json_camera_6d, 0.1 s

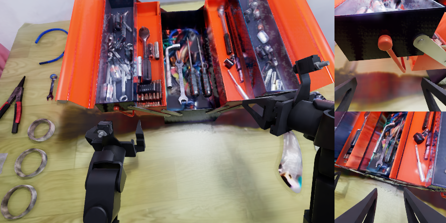R 202 -22 378, -45 -31 84, 89 -22 40, 41. L -134 36 475, 1 -70 71, 100 1 0, 99. Camera 556, 0 -40 -92
{"right": {"position": [0.202, -0.022, 0.378], "rotation": [-0.063, -0.926, -0.372, 0.891, -0.220, 0.397], "gripper": 0.041}, "left": {"position": [-0.134, 0.036, 0.475], "rotation": [0.012, -0.709, -0.705, 1.000, 0.014, 0.003], "gripper": 0.099}}

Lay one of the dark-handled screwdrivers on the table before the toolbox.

{"right": {"position": [0.156, -0.067, 0.398], "rotation": [-0.111, -0.954, -0.279, 0.901, -0.215, 0.377], "gripper": 0.041}, "left": {"position": [-0.136, 0.036, 0.474], "rotation": [0.012, -0.709, -0.705, 1.000, 0.014, 0.003], "gripper": 0.099}}
